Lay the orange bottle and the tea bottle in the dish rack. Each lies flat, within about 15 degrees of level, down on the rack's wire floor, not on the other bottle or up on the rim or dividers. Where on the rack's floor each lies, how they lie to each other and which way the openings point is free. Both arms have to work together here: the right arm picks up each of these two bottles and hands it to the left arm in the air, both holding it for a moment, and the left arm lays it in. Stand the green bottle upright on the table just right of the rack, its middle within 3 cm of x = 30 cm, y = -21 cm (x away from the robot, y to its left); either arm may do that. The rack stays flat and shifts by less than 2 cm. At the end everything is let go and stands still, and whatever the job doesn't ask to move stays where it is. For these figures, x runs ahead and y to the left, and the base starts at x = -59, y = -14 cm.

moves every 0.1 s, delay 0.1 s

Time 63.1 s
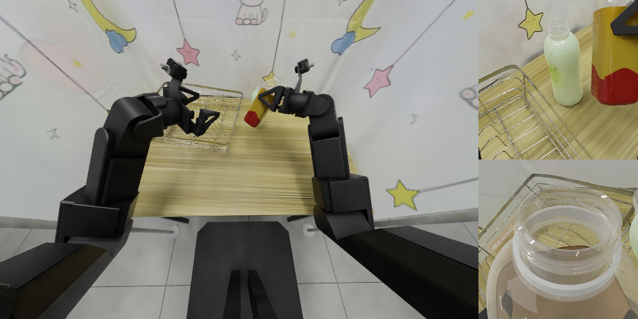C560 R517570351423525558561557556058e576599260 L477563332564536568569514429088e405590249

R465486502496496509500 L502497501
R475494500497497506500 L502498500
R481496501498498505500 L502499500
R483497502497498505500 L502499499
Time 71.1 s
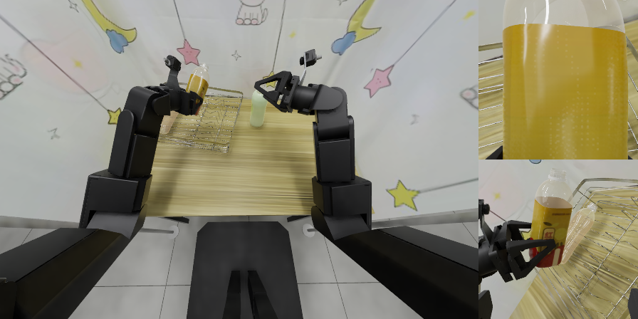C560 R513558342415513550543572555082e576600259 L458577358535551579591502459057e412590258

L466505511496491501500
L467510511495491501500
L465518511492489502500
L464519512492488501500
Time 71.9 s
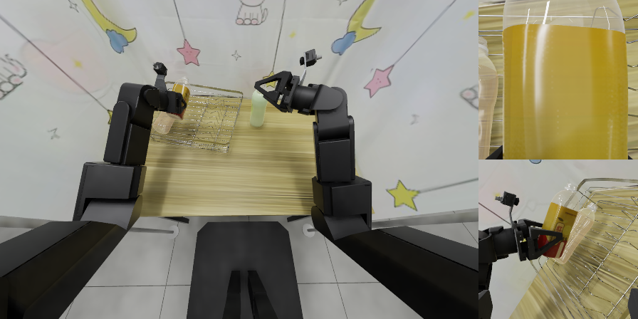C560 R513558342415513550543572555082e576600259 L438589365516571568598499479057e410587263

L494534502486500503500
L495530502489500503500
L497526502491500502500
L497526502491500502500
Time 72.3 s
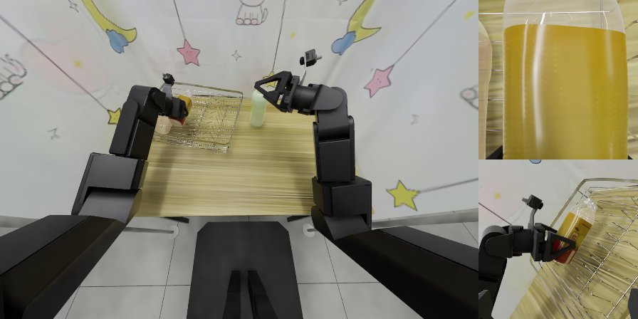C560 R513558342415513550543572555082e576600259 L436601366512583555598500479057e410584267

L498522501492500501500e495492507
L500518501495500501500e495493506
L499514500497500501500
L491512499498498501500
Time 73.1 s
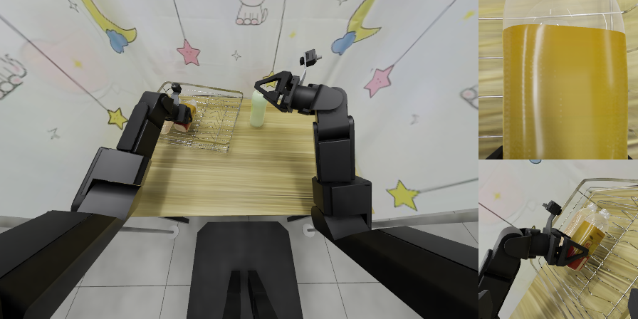C560 R513558342415513550543572555082e576600259 L437610367512587548598498478057e410583269

L495511498e492494500
L493506498
L490502500
L492502500
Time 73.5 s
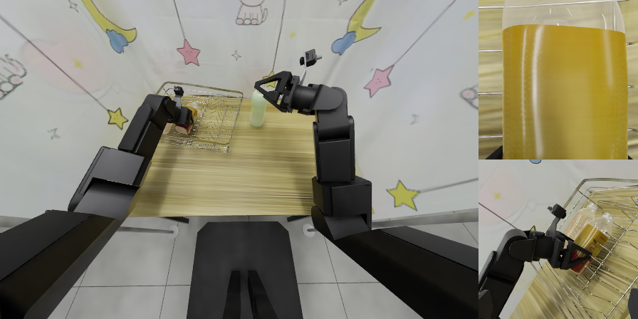C560 R513558342415513550543572555082e576600259 L438613366511588546598499478057e409582270

L492502500
L492502500
L493502499
L496501499
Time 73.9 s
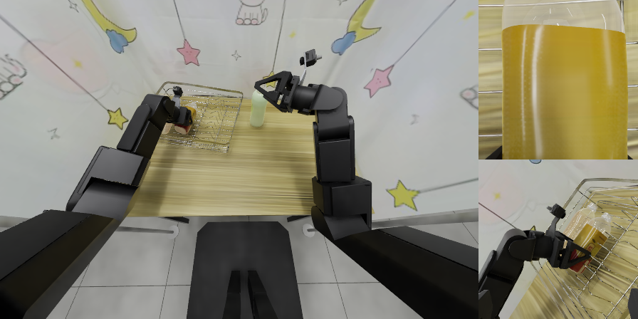C560 R513558342415513550543572555082e576600259 L436613366510588546598500479057e408581270

hold
hold
hold
L500501500500500500519
L500501500500500500519
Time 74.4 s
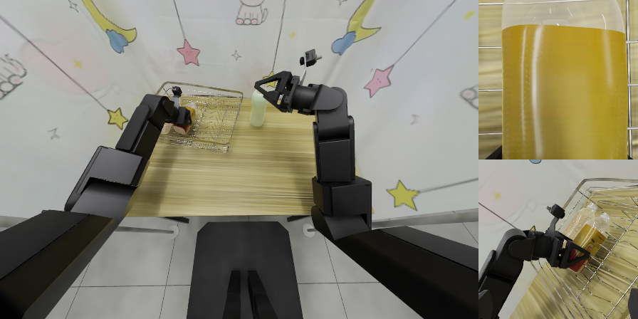C560 R513558342415513550543572555082e576600259 L436613366510588546598500479060e408581269

L500501500500500500514
hold
hold
hold
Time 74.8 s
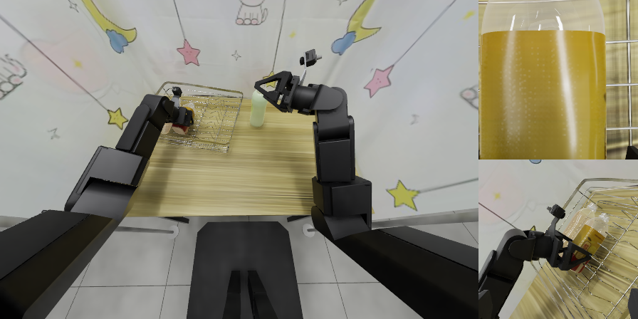C560 R513558342415513550543572555082e576600259 L436613366510588546598500479075e408581269

hold
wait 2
L499483493504500499500
L497466487508500498500
L496450480514501497500
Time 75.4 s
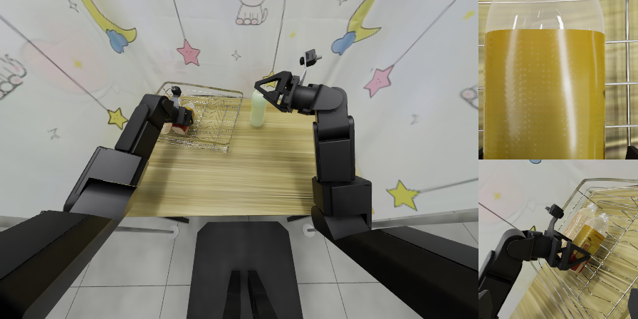C560 R513558342415513550543572555082e576600259 L435611365511588547598499479075e407581268

L496445477516501497500
L497444471517501497500
L498443468518501497500e477499466
L496443466519501497500e476496465
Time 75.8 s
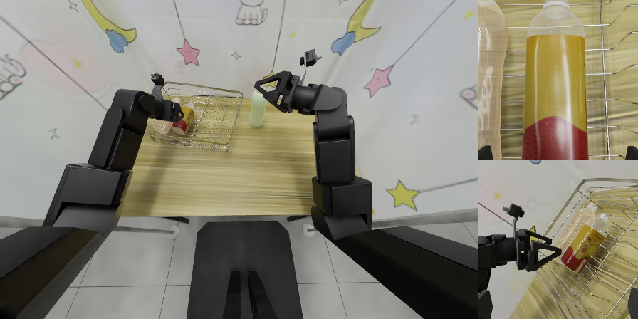C560 R513558342415513550543572555082e576600259 L433592356514577563598498480075e400582257

L494442465518502498500
L499462477512501498500
L503482490506501500500
L504496497
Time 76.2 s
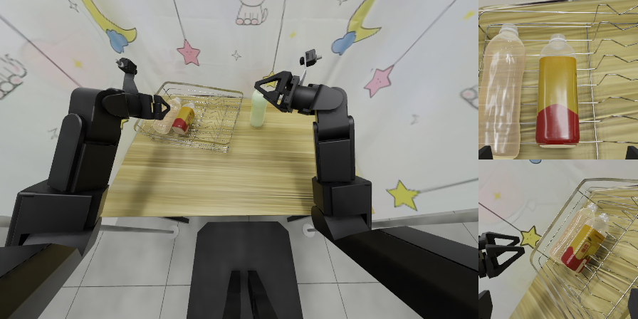C560 R513558342415513550543572555082e576600259 L430576347516564575598499479075e393581247

L503499498
L503499498
L503498498
L503499497
L502500498
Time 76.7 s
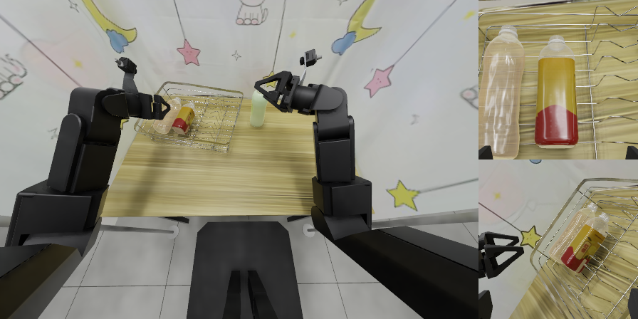C560 R513558342415513550543572555082e576600259 L431576347517563575598499479075e393581247

hold
hold
hold
hold
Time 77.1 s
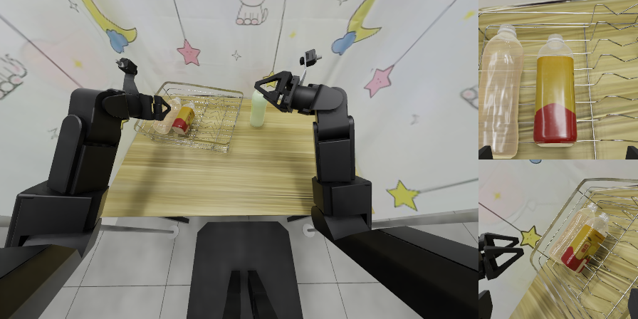C560 R513558342415513550543572555082e576600259 L431576346517564575598500479075e393581246

hold
hold
hold
hold
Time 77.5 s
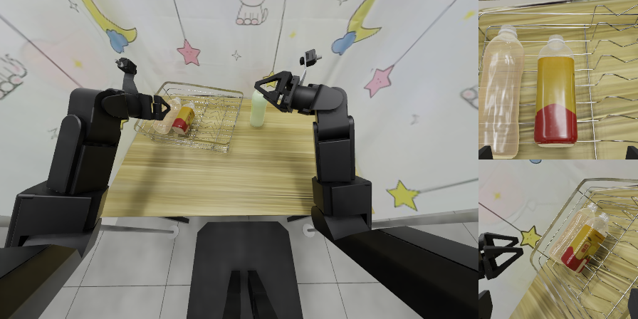C560 R513558342415513550543572555082e576600259 L431576346517563576598500479075e393581246

hold
hold
hold
hold
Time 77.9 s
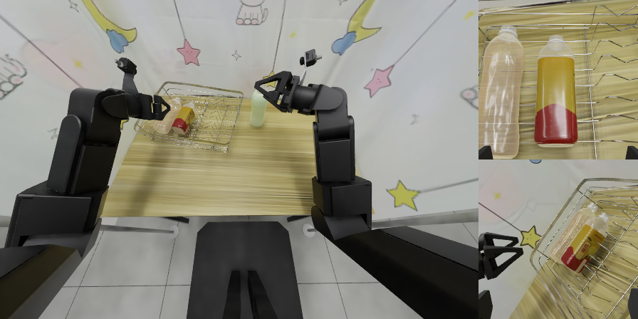C560 R513558342415513550543572555082e576600259 L431576346517563576598500479075e393581246

hold
hold
hold
hold
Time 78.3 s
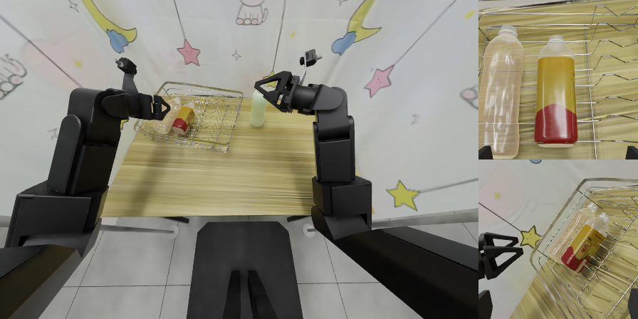C560 R513558342415513550543572555082e576600259 L431576346517563576598500479075e393581246

done
